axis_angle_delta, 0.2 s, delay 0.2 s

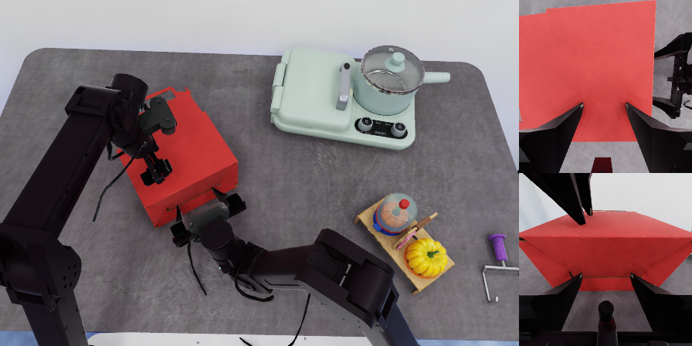R 361 111 53, 84 46 -29, 49 -87 2, 86. L 416 189 137, 15 -20 -97, -88 -47 -4, 70. Camera 0 2 850, 48 -4 -88, -2 -100 3

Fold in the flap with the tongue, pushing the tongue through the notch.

right position: -3.9 -2.1 2.3; rotation: -0.12 0.89 -0.44 2.7; gripper: 8.6
left position: -0.9 1.0 -1.8; rotation: 0.67 0.73 0.08 5.1; gripper: 7.0
